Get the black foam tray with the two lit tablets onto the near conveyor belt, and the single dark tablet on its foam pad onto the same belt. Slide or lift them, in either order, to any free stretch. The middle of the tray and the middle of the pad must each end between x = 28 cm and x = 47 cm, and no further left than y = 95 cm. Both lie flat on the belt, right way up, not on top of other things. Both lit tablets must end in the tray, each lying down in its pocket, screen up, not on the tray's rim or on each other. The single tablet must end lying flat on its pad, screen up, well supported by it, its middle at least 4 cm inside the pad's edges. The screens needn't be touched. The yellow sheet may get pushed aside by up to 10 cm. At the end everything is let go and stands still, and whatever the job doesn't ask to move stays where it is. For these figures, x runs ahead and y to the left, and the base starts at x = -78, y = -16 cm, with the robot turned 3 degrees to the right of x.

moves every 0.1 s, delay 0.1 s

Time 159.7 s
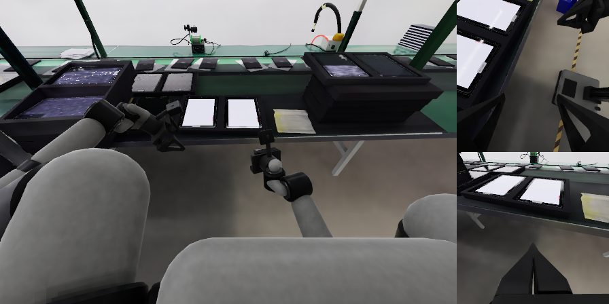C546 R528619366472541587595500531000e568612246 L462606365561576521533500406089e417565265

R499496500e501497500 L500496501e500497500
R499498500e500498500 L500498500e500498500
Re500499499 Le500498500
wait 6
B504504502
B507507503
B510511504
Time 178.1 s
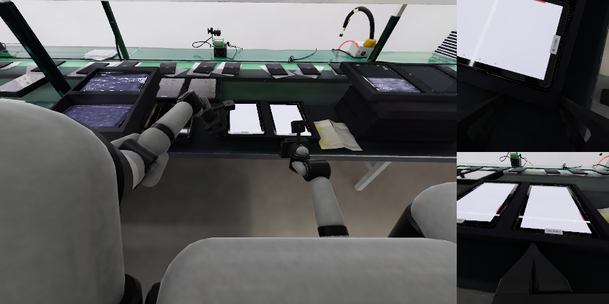C546 R562624387491539592599499510000e568609259 L497623399548586516526504404090e457565304

R500494504
R500494504
R500494504
R500494504
R500494504 B505500500
R499494504 B510500500
R499494504 B515500500
R500494504 B518500500
R500495504 B520500500
R499495503 B520500500
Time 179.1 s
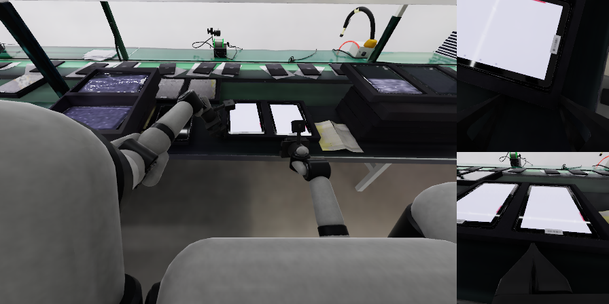C546 R563623387491538592599499510000e568609258 L497623399548586516526504404090e457565303

R499496503 B520500500
R499497503 L498501500 B520500500
R499497503 L498501499 B520500500
R499497502 L498501499 B520500500
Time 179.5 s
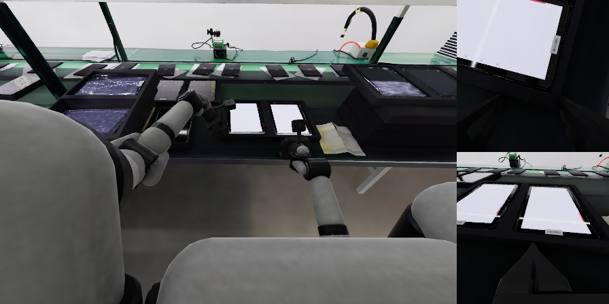C546 R563623388491538592600499510000e568609258 L497623399548586516526504403090e457565303

R499498502 L497501500 B520501500
R499498502 L497501499 B520501500
R499499501 L497501500 B520501500
R499498503 L497501500 B516500500
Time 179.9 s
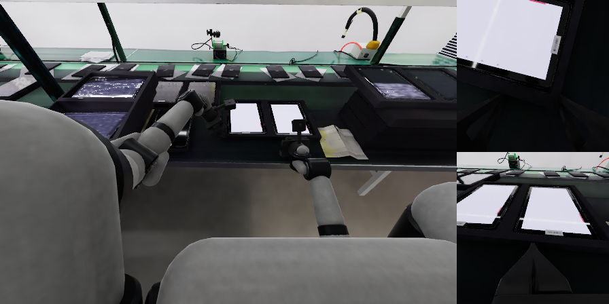C546 R563623388491538592600499510000e568609258 L498622399548586516525504403091e457565303

R499499503 L497501500 B513500499
R499499502 L497500500 B510500500
R499500501 L497501500 B507500500
R499500501 L497501500
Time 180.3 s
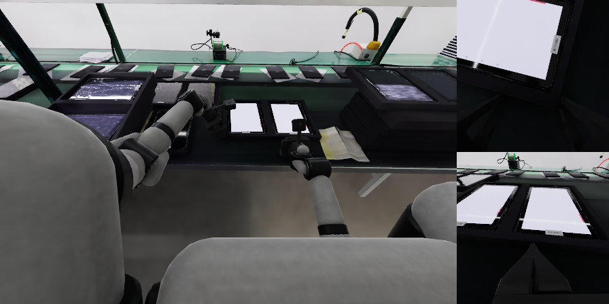C546 R563622388491538592600499510000e568609259 L498622399548586517526504403090e457565303

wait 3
B507501500
B512501500
B516501500
B520500500
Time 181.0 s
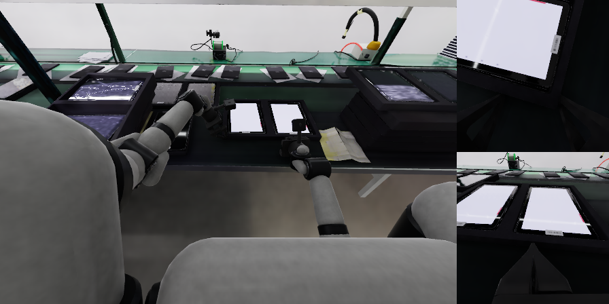C546 R563622388491538592600499510000e568609258 L498622399548586516526504403090e457565303

B520500500
R499499503 B521500499
R498500502 B524500500
R499500502 B523500500
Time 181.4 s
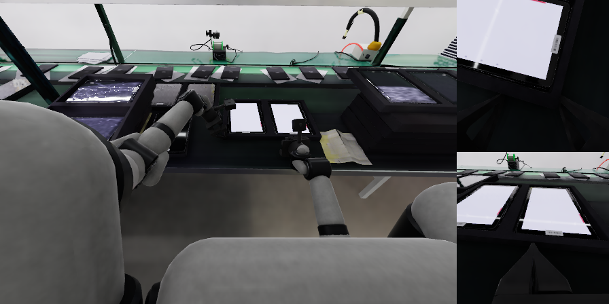C546 R563622388491537592600499510000e568609259 L498623399548586516526504403091e457565303

R499500503 B524500500
R499501503 B522501500
R498501502 B521501500
R499502502 B521501500
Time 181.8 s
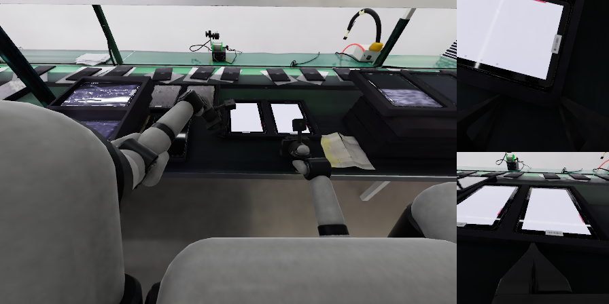C546 R563622388491537592600499510000e568609258 L498623399548586516526504403090e457565303

R498502501 B521500500
R498502501 B521500500
R498502501 B521500500
R499503502 B521501500
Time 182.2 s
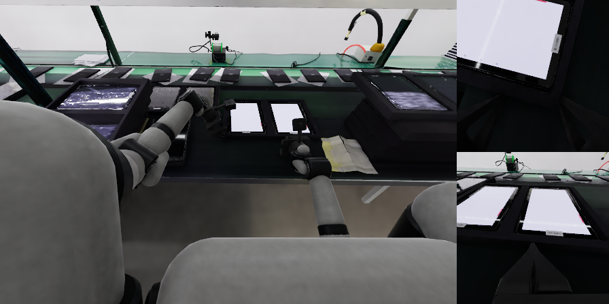C546 R563621388491537593600499510000e568609258 L498623399548586516526504403091e457565303

R499503501 B523501500
R499504504e501498504 L499498501 B521501500
R499504503 L499498501 B524501500
R499505502e500498502 B522501500
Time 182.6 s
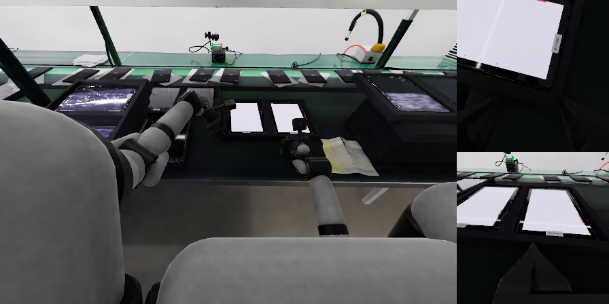C546 R563621388491536593600499510000e568609259 L498622399548586516526504403091e457565303

R499504502 B522501500
R499505500 B521501500
R499505499 B520500500
R499506501 B521500500
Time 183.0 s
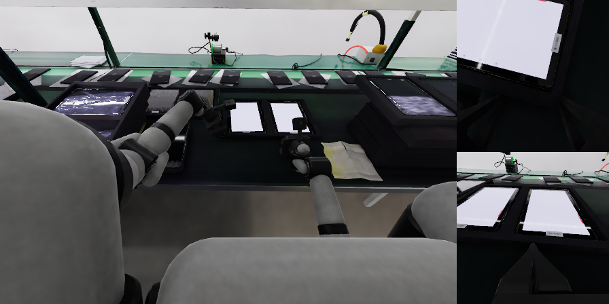C546 R563621388491536593600499510000e568609259 L498622399548586516526504403090e457565303

R499506500 B523500501
R499506500 B525500501
R499507501 B524501501
R499508502e501498503 B523501501
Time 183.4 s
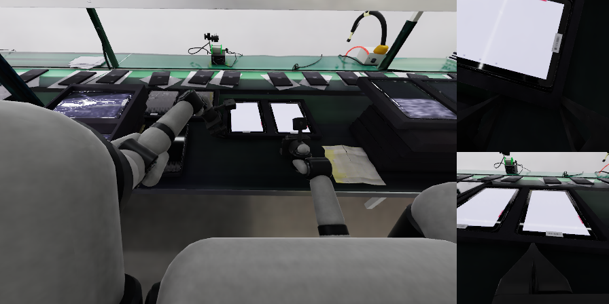C546 R563620388491535593600500510000e568609258 L498622399548586516526504403091e457565303

R499508502 B522501500
R499511503497499499500e501498504 L498499501 B521501501
R499511502497499500500e501498503 B523500500
R499512502497499500500 B519500500
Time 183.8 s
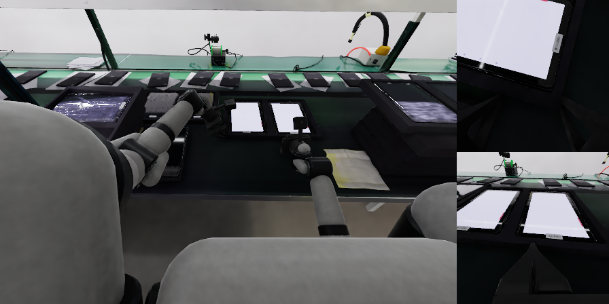C546 R563618389491534594600499510000e568610258 L498622399548586516525504403091e457565303

R499515500496500500500e500499502 B514500501
R499515500496500500500 B508500500
R500521500494500499500
R500519499495500500500
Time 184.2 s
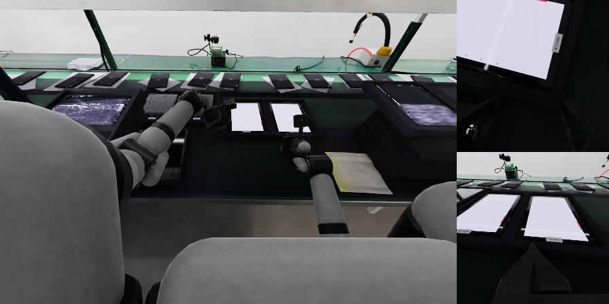C546 R562617390491533594599499510000e568609259 L498622399548586517526505403090e457565303

R501519496495500500500 B506501501
R500519496495500500500 B505501501
R501518496495500500500
R501524495494500499500
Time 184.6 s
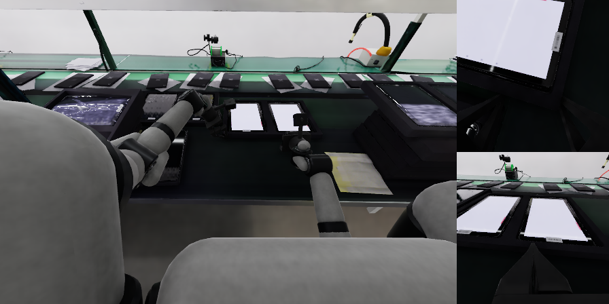C546 R562616390491532594599499510000e568609260 L498622399548586517526505403090e457565303

R501522495494500499500
R501521495495500500500
R500521494487499499500 L504499500498501500500
R499521492480498498500 L507498500496501500500
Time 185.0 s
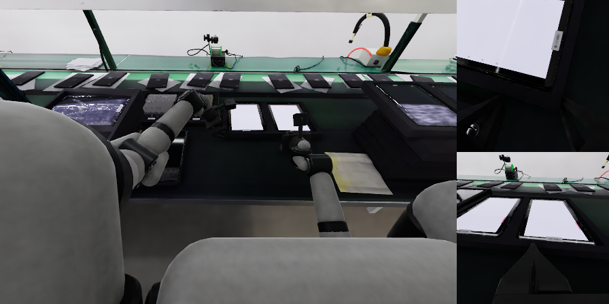C546 R562616390491536593599499510000e569608262 L498622399548586516525504403090e458564304

R498519491477497498500 L509497500495500500500
R497519489477497499500 L512497500495500499500
R496516491481497499500 L514497500495500499500
R497506497487498499500 L515498499496501499500
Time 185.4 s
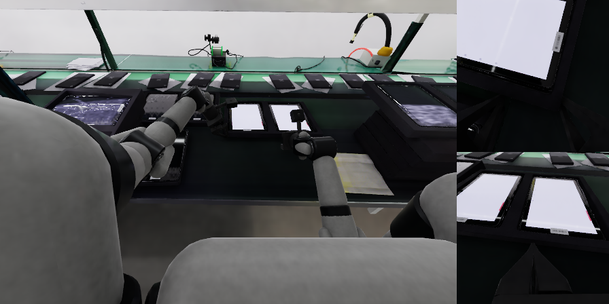C546 R562623386489562578599500513000e571605269 L500622400547588511526498403090e462561306

R499495502493499499500 L513497499497501499500
R499495504 L515498499
R499499503 L516498499
R499501503 L519497499
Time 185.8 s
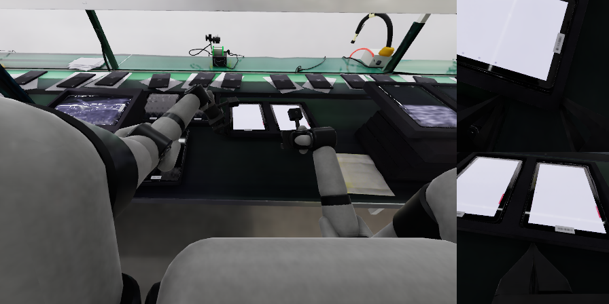C546 R562622387490567574599500514000e571603273 L500622400546588509527496404090e465559308

R499499503 L517498499
R499497502 L516497499
R499497501 L515497499501502498500
R499498500 L515497499501502498500
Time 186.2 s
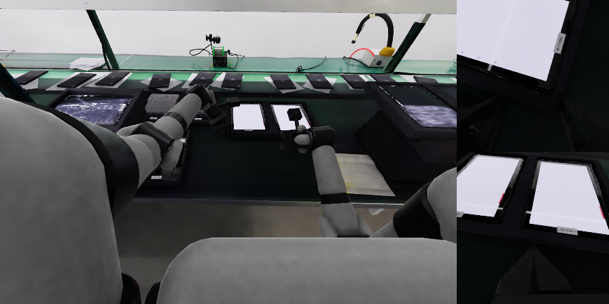C546 R562622388489567574599500514000e572603274 L501622401545589509528496404090e466559308

R499498500 L514499498
R499498500 L514499498
L514499498500502498500
L513499498500502498500
L514499498500502498500
L515497499501502497500
L515497499501502497500 B504495498
L514499498500502498500 B506490498
L514499498500502498500 B508486499
L514498498500502498500 B509483499
L516498498501502497500 B510482498
L517498498501503497500 B510482498
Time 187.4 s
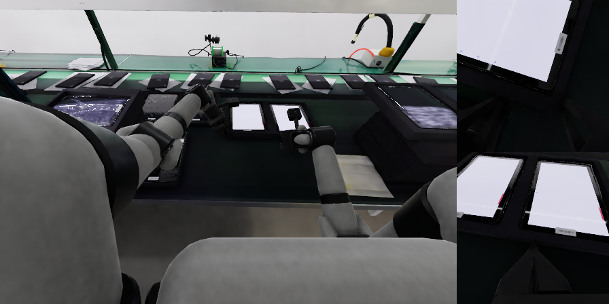C546 R561622388489567574599500515000e571603274 L500622401545589509529496404091e465559308

L518497498500503497500 B509482498
L518497497500503497500 B509482498
L525495497500504496500e507500501 B509482498
R502500500 L524496497500504496500 B510482498
